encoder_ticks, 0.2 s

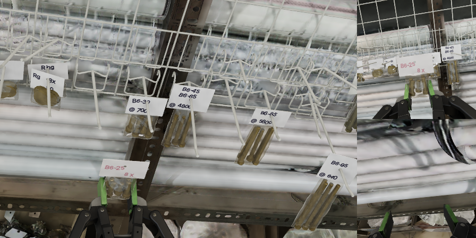R joints -6 -70 -43 -172 -13 157 -32, 352 -542 679, 82 2 -57, 1 -100 -2, 88. L joints -26 -83 -57 -163 50 136 -100, 211 41 831, 97 5 22, 5 -100 0, 31. Camera -273 186 1454, 68 -26 -69, -12 -96 25
1979,1253,1555,87,1896,3833,1689,88,1756,1109,1397,194,2620,3596,912,31

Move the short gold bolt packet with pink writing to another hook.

1979,1253,1555,87,1896,3833,1689,88,1721,1108,1435,158,2671,3594,896,0
